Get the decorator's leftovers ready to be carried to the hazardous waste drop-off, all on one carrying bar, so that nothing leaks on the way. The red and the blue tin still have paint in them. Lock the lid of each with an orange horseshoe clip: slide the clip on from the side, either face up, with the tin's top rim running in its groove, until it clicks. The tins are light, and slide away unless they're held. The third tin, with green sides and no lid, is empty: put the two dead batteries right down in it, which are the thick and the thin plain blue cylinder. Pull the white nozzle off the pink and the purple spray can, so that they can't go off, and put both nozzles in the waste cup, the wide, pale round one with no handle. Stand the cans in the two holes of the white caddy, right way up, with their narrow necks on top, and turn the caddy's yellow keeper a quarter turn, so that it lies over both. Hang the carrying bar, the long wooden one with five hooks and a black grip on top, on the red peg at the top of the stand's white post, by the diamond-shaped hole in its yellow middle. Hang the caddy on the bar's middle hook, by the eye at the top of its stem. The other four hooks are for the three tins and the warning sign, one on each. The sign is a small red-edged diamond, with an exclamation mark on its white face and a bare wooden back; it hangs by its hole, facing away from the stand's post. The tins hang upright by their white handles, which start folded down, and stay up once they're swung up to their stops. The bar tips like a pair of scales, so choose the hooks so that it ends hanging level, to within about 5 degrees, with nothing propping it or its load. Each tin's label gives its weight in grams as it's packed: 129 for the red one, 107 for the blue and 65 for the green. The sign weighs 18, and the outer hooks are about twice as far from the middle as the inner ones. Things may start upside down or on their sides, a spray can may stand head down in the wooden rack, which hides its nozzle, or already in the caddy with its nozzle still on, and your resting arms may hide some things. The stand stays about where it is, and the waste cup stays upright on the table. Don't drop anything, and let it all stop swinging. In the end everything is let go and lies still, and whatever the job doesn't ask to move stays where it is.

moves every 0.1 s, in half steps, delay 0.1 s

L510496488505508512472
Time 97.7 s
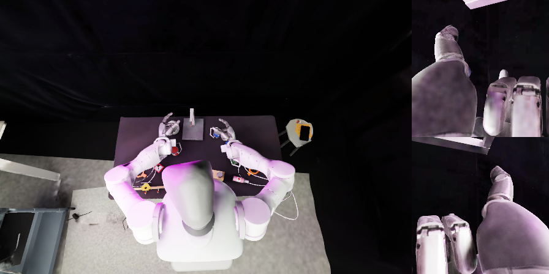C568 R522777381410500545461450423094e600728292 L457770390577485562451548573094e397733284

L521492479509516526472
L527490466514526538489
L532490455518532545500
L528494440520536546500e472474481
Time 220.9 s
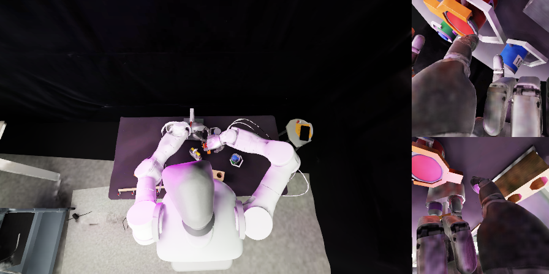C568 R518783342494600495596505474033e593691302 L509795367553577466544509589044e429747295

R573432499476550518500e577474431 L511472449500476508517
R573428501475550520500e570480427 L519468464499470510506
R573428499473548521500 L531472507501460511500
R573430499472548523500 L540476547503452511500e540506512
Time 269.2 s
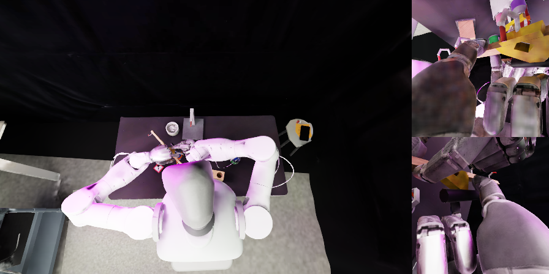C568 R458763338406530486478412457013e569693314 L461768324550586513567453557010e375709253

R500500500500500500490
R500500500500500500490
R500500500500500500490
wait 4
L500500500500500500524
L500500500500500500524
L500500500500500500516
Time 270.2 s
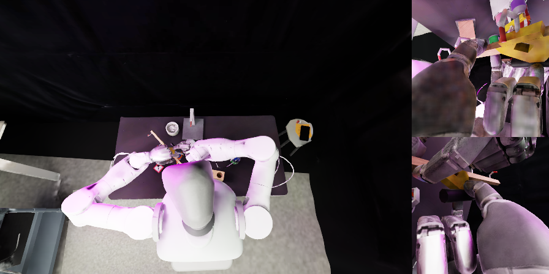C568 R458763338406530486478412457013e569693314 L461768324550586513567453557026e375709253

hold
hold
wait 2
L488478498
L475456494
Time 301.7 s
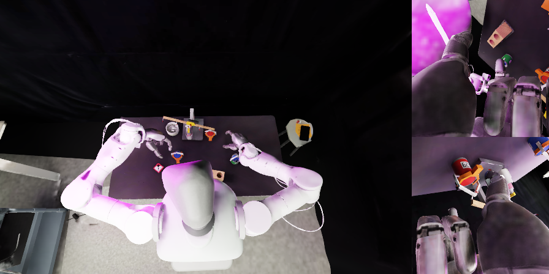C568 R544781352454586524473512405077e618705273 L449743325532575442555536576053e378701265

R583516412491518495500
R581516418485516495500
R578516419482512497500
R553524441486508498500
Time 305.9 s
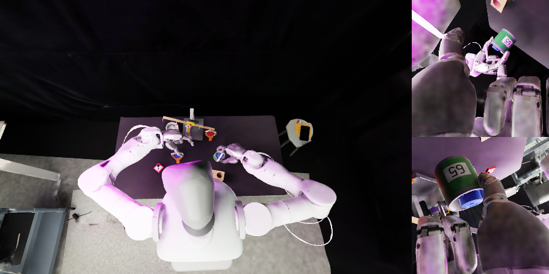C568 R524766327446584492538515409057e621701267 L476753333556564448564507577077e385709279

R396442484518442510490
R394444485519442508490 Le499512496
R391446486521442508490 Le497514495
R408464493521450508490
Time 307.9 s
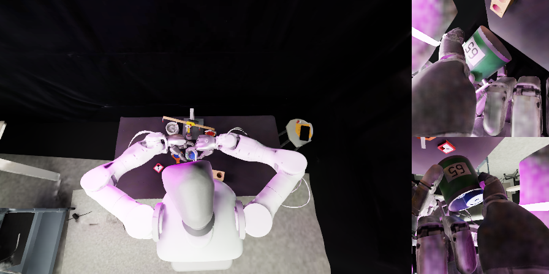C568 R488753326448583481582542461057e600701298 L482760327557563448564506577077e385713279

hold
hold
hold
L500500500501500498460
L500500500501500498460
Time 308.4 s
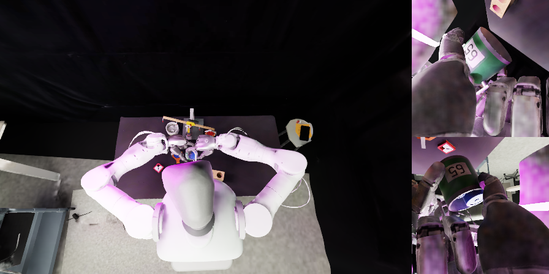C568 R488753326448583481582542461057e600701298 L482760327557563448564506577057e385713279

L500500500500500500460
L500500500500500500460
L500500500500500500460
hold
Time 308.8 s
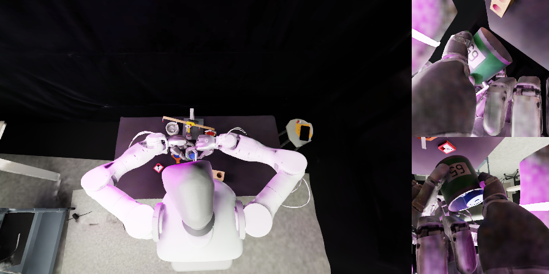C568 R488753327448583481582542461057e600701298 L482760327557563448564506577056e385713279

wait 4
R501500498500500500526
R500500500500500500526
R500502500500500500522
hold
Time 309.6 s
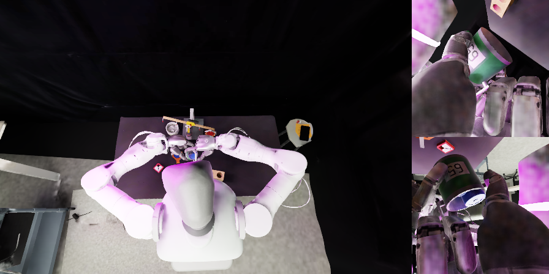C568 R488753326448583481582542461077e601701298 L482760327557563448564506577056e385713279

hold
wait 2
R515478506
R530454511
R530450511
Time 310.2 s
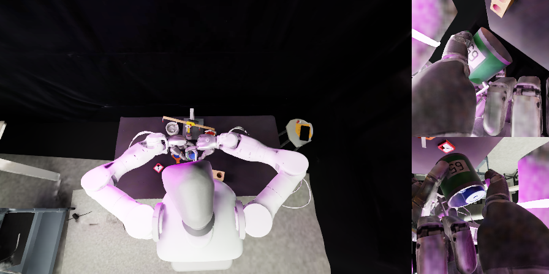C568 R492748328448583481582542461077e603699296 L482760327557563448564506577056e385713279

R526458510
R515476505
R504492501
hold
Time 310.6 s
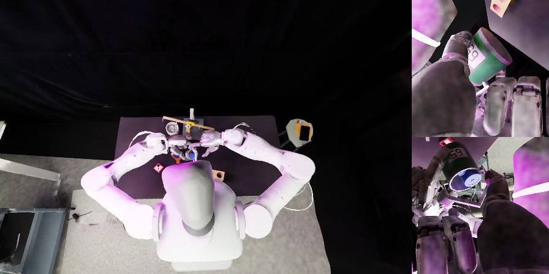C568 R495744329448583481582542461077e606697293 L482760327557563448564506577056e385713279

hold
R522488504499502502500
R543478509501504504500
R572498517504520516500 L491508516500486494490
R591522523504534528500 L480516534500472487490
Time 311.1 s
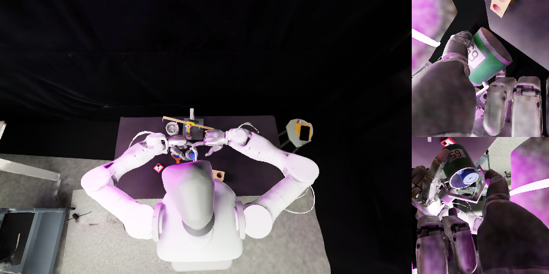C568 R503741331442580486576548457077e611698286 L482761329561562450561504579056e385714277

R605538527503542532500 L466524552499460481490
R608542528504544535500 L460528563499452477490
R605542527504544535500 L457534568499448475490
R601540524503542532500 L456534570500446473490
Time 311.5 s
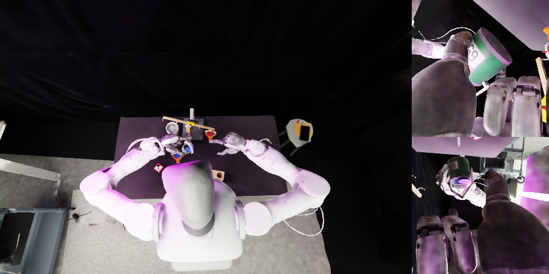C568 R525750337422562510544565439077e620703271 L474767342583550475530497595056e383718273

R576532518503530524500 L457534568498446472490
R553524512501520517500 L457534568497446474490
R525510506500510508500 L460532563499450477490
R506504500 L464528558501454477490
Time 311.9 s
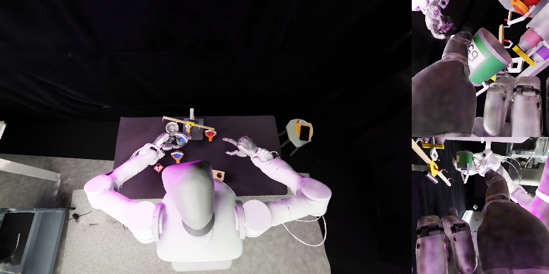C568 R537755340418551524525571434077e621705266 L464773357594532511490496599056e384725271

L475520543501466484490
L485516531499476489490e512534495
L491508516500488494490e507524492
L498504501
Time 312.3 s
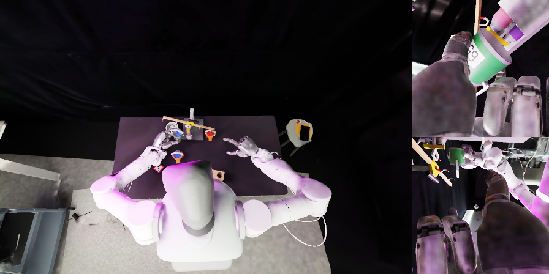C568 R537755340418551524525571434077e622705265 L460777363593524529471498596056e386731271

hold
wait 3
L500500515
L502500530
L503498532
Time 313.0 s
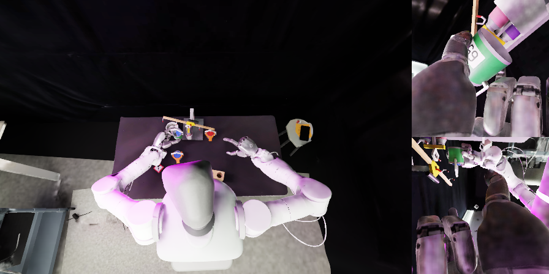C568 R537755340418551524525571434077e622705265 L460777366593524529471498596056e388732272

L503500532
L502500530
L503498524
L501500523e513518506
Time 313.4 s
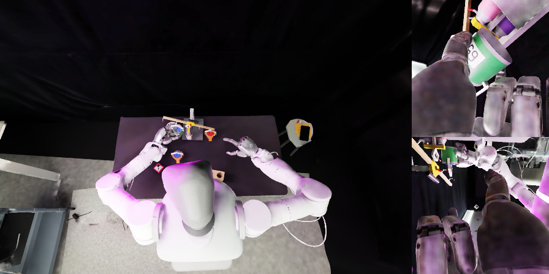C568 R537755340418551524525571434077e622705265 L460777373593524529471498596056e391734276

L501502523e515520505
L499510518
L497514516
L497518511
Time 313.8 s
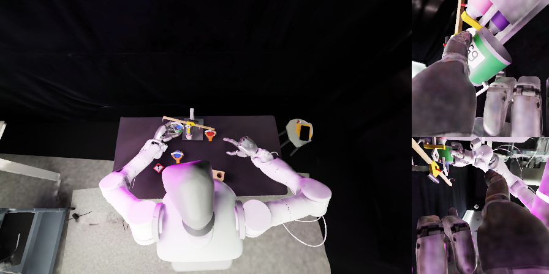C568 R537755340418551524525571434077e622705265 L460779377593524529471498596056e394737277

L497520510
L501512504
L502504501
hold
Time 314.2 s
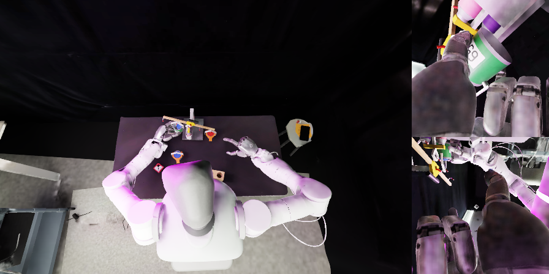C568 R537755340418551524525571434077e622705265 L460781378593524529471498596056e395738279

hold
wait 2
L500500500500502500523
L500500500500502500523
L500500500500500500520
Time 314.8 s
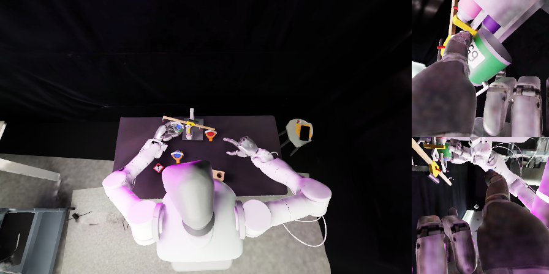C568 R537755340418551524525571434077e622705265 L459781378593524528471498596071e395738279

hold
hold
hold
hold
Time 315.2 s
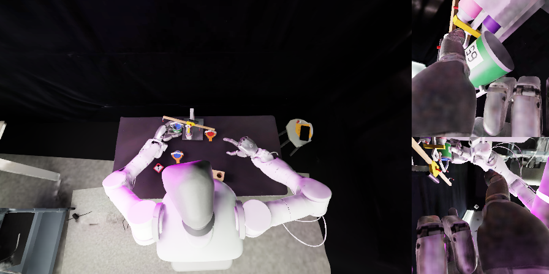C568 R537755340418551524525571434077e622705265 L460781378593524528471498596073e395738278

L473492492
L444484483
L439486482
L448488485
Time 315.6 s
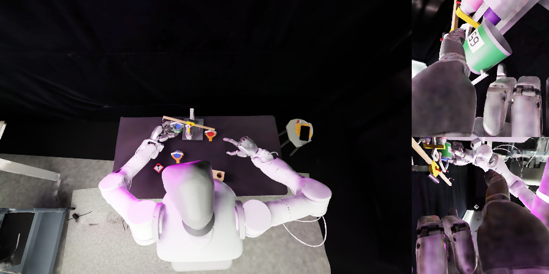C568 R537755340418551524525571434077e622705265 L451779375593524528471498596073e392736275

L473494492
L492498498e498506491
hold
hold
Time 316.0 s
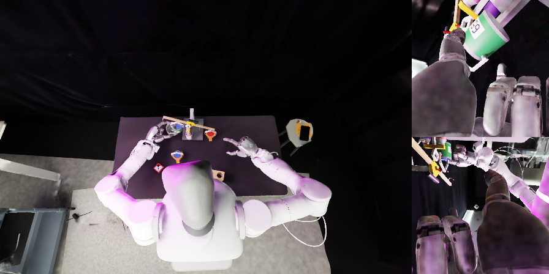C568 R537755340418551524525571434077e622705265 L447778374593524529471498596073e390735273

hold
hold
hold
hold
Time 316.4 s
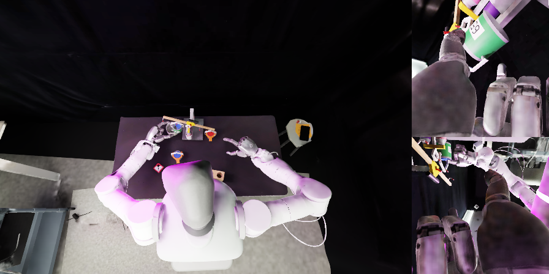C568 R537755340418551524525571434077e622705265 L447778374593524528471498596073e388734271

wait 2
L488504484496498513492
L476508470490496528492
L460510451486504540500
L458514431482512547500
L473516423483532535500
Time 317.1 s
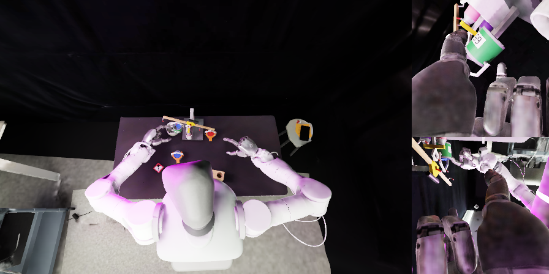C568 R537755340418551524525571434077e622705265 L442781364584551521476501597068e383727266

L493514419485550516500
L508522423488556511500
L514532431494558513500
L521546452508548523500
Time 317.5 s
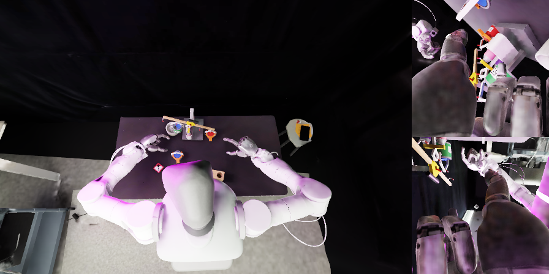C568 R537755340418551524525571434077e622705265 L443786347577561482516508598068e380723265

L521556471521538529500
L525552480518526522500
L525548487514514515500
L524542488508506507500
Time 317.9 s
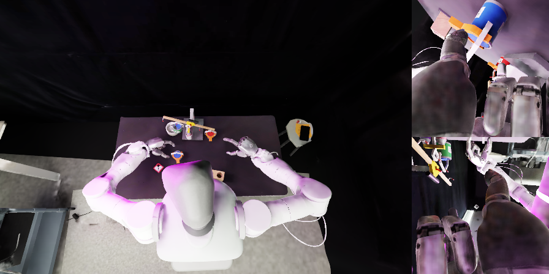C568 R537755340418551524525571434077e622705265 L447797342561576477535500594068e383725269

L526534489
L514518494
L504504499
hold
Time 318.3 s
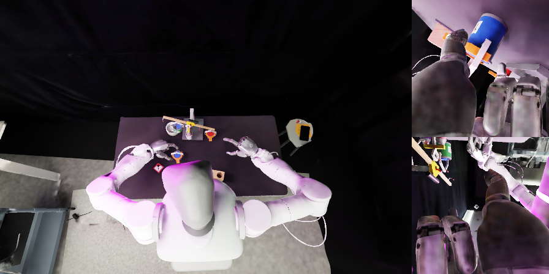C568 R537755340418551524525571434077e622705265 L451802341561576477535500593068e384727270

hold
L513518498
L526536491
L531540486
L528534490
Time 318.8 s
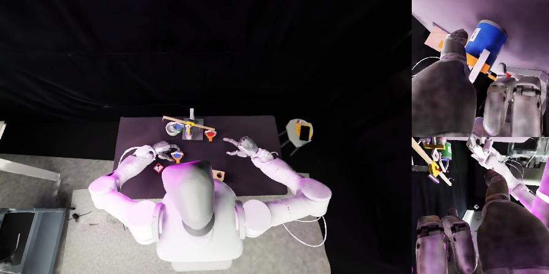C568 R537755340418551524525571434077e622705265 L455807339561576477535500594068e386729271

L516518494
L504506499
hold
hold
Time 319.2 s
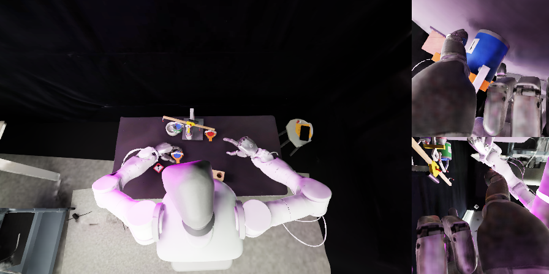C568 R537755340418551524525571434077e622705265 L457810339561576477535500594068e387731272

L500500500500500500460
L500500500500500500460
L500500500500500500460
L500500500500500500460
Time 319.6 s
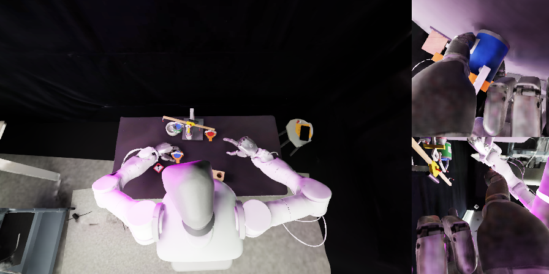C568 R537755340418551524525571434077e622705265 L457810339561576477535500594046e387731272

L500500500500500500460
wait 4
L500472500
L498446501
L483430522502492501490
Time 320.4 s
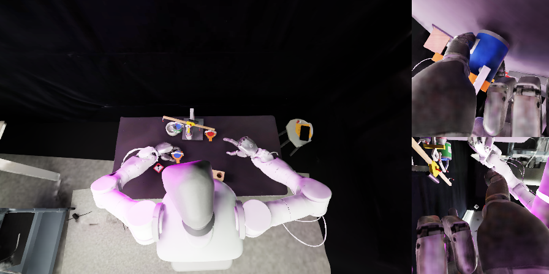C568 R537755340418551524525571434078e622705265 L457804339561576477536500593046e385728271

L474424538500484500490
L464418552500478500490
L459416559500476500490
L459414561500476500490
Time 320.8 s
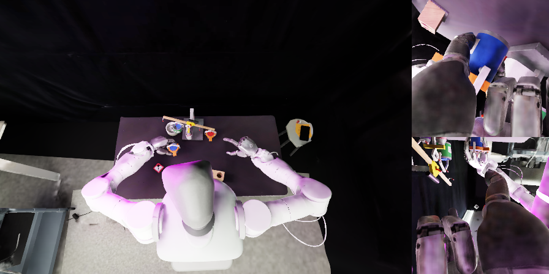C568 R537755340418551524525571434078e622705265 L450788349563576486521500598046e381722267

L459414559500478500490
L461418555502478501490
L464424552502480501490
L474442538500486500490
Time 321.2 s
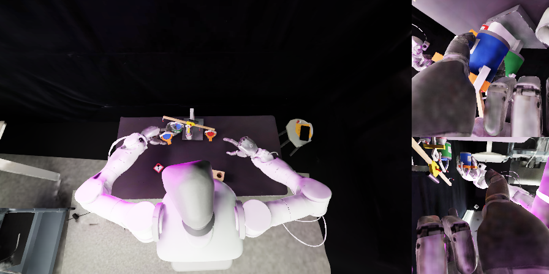C568 R537755340418551524525571434078e622705265 L442770361564577497505499600046e380718266

L481458528500490500490
L490480514
L497494503
hold
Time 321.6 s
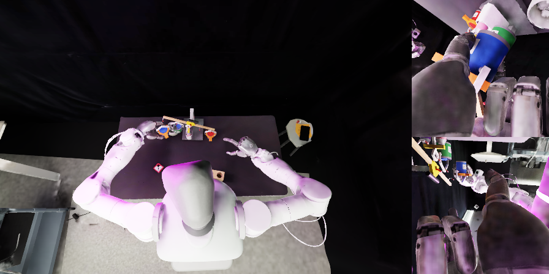C568 R537755340418551524525571434078e622705265 L440765364564577500501499600046e380716266

hold
L500500515
L500500529498500501490
L503498532
L503498532
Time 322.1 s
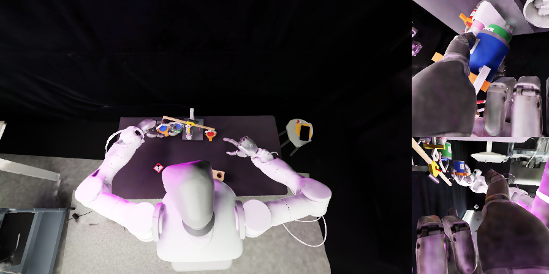C568 R537755340418551524525571434078e622705265 L439765369564577500500500600046e381717270

L502500528
L503500524
L501500523
L501500523
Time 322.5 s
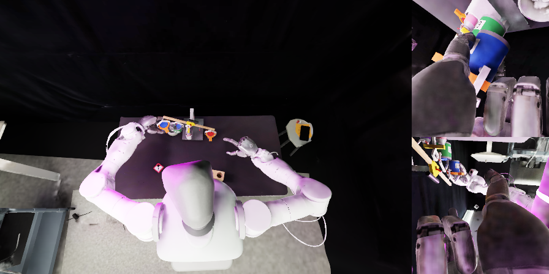C568 R537755340418551524525571434078e622705265 L439766375564577499500500600046e384718274

L501506519
L497512516
L497518511
L499520510
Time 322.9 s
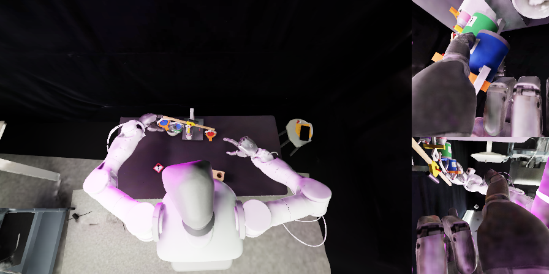C568 R537755340418551524525571434078e622705265 L439768378564577499500500600046e386719278

L498526506
L496532501
L496536499
L498534501
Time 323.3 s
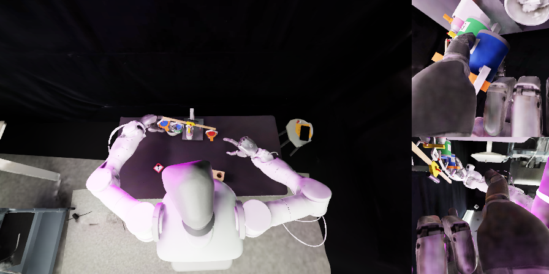C568 R537755340418551524525571434078e622705265 L438775379564577500500500600046e388721279

L498534501
L500534500
L500534500
L502534501
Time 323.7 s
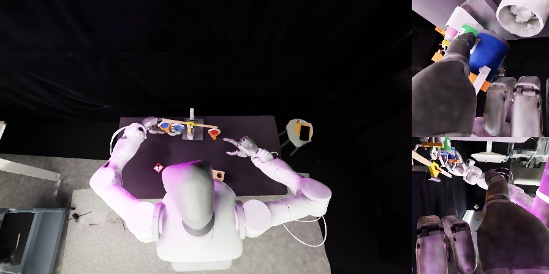C568 R537755340418551524525571434078e622705265 L437782379564577499501500600046e390724281

L504534501
L504534499
L506534500
L508534500
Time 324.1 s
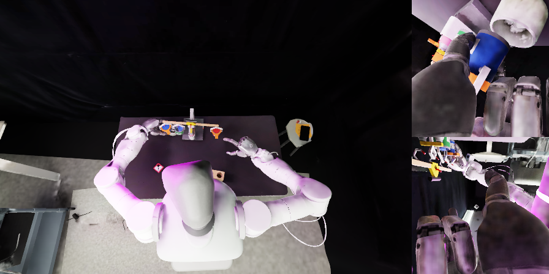C568 R537755340418551524525571434078e622705265 L438789379564577499501500600046e392727282

L508532500
L509530498
L504518499
L502506501
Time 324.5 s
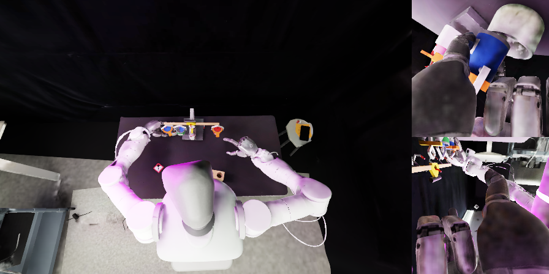C568 R537755340418551524525571434078e622705265 L440794379564577499501500600046e394729284

hold
hold
hold
hold
